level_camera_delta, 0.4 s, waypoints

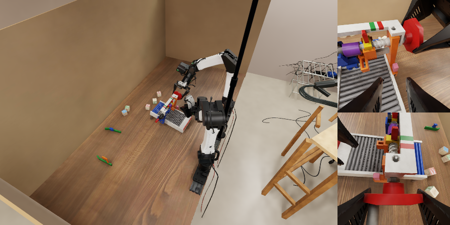R 61 902 1043, -51 69 -52, -84 -29 45, 68. L 98 918 943, -58 38 72, 77 -5 64, 32. Camera 1046, 0 72 70, 100 0 0

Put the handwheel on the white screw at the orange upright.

R499494483494496502459 L500499499500500500501
